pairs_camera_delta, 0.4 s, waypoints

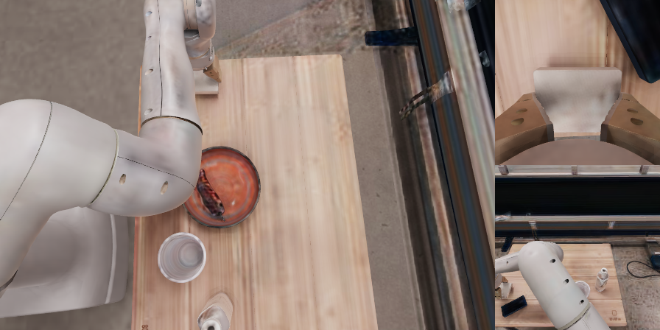R -127 -236 844, -1 23 97, -100 1 -1, 90. Camera 810, 0 -23 -97

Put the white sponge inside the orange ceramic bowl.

position x=-8 y=+6 z=-54 rotation rx=+0.3 ry=+0.5 rz=+0.4 grip=-15
